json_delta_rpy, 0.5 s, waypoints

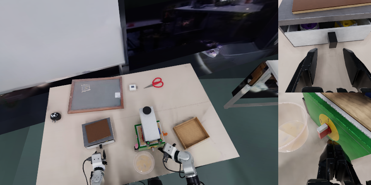R 266 -128 58, 34 74 -58, 90 -43 -2, 0. L 243 223 47, 88 15 -46, 17 -98 1, 41. Camera 73 -4 1067, 50 1 -87, 3 -100 1

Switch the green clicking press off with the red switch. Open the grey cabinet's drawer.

{"right": {"position": {"x": 1.1, "y": 10.1, "z": 0.6}, "rotation": {"roll": -0.1, "pitch": -0.5, "yaw": 0.3}}, "left": {"position": {"x": 20.8, "y": -0.8, "z": -8.2}, "rotation": {"roll": 0.3, "pitch": 0.2, "yaw": 0.8}, "grip": 0.49}}
